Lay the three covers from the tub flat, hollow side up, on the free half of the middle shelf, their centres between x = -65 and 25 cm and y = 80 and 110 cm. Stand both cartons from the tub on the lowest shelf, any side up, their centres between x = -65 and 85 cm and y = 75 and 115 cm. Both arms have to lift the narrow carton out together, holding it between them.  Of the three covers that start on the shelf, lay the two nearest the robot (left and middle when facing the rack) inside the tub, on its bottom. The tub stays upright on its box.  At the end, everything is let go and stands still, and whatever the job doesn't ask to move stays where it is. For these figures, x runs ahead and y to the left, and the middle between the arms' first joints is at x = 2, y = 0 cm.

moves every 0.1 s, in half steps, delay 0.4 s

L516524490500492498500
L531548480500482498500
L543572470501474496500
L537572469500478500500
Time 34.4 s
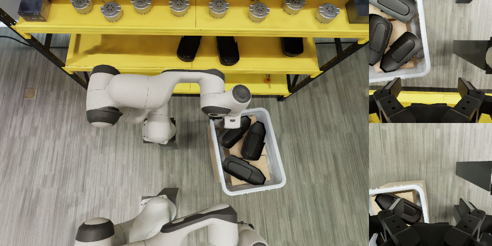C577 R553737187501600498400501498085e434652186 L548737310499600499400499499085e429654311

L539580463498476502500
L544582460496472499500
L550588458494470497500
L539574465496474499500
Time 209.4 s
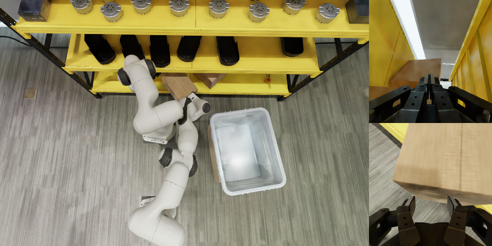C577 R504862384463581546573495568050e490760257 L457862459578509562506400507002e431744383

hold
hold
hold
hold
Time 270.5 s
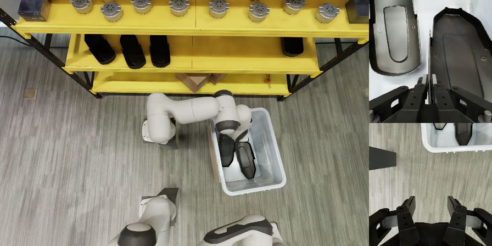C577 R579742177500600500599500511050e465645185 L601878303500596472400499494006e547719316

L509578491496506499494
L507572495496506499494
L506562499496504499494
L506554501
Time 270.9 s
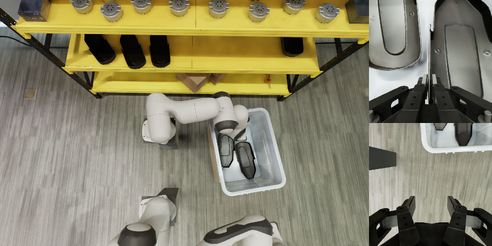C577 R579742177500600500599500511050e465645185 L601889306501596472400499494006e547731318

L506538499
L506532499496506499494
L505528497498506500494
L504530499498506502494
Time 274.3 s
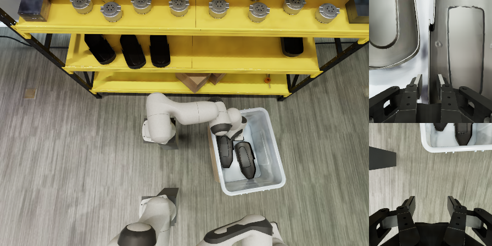C577 R579742177500600500599500511050e465645185 L602906308500596471400499497023e544749319

L490350503
L485330506
L477324507
L471322506
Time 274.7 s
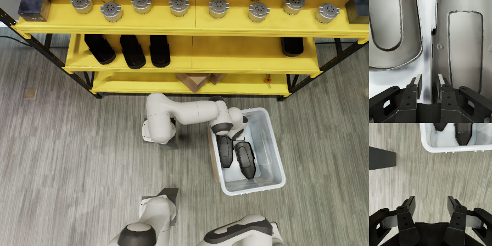C577 R579742177500600500599500511050e465645185 L604901307501596471400500497024e545744319

L464328509
L460332513
L454336524
L449338533
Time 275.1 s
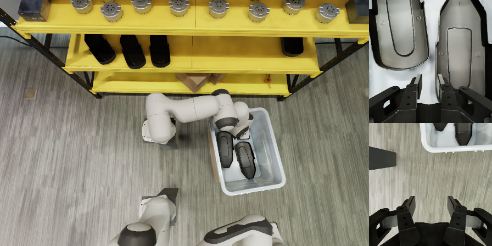C577 R579742177500600500599500511050e465645185 L606880308501596471400500497024e547724321

L443342545
L440346554
L437350560
L435352564
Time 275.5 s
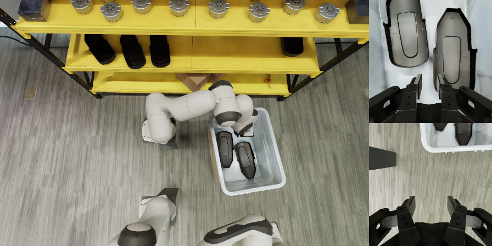C577 R579742177500600500599500511050e465645185 L605857309502596471400501497024e543702322

L447394545
L458434526
L470472510
L478498501
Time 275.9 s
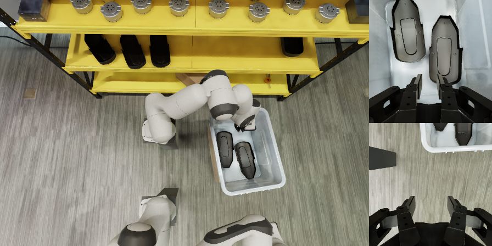C577 R579742177500600500599500511050e465645185 L601835316501595470400500497024e534683324

L484506502
L490506503
L494502503
L499500504
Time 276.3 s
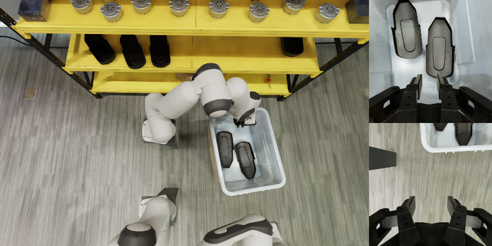C577 R579742177500600500599500511050e465645185 L596823320501595470400500497024e527673324

L501500504
L501500504
L501500504
hold
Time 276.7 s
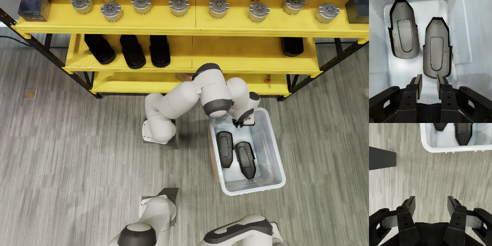C577 R579742177500600500599500511050e465645185 L595824320500595470400499497024e526673324

hold
hold
hold
hold
hold
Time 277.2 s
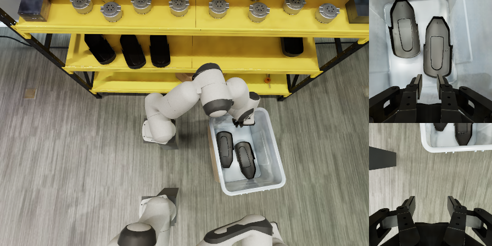C577 R579742177500600500599500511050e465645185 L595824321500596471400499497024e526673324

hold
hold
hold
hold
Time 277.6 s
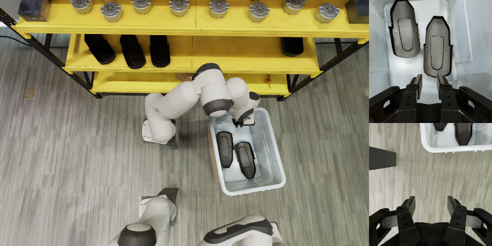C577 R579742177500600500599500511050e465645185 L595824321500596471400499497024e526673324

hold
hold
hold
hold
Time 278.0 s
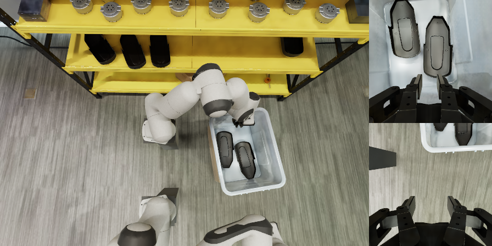C577 R579742177500600500599500511050e465645185 L595824320500596471400499497024e526673324

hold
hold
hold
hold
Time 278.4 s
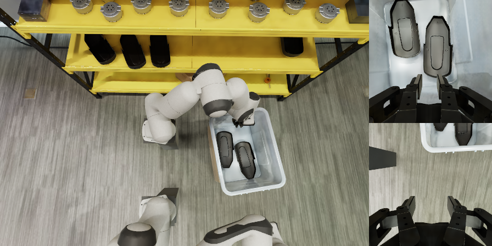C577 R579742177500600500599500511050e465645185 L595824321500596471400499497024e526673324

done
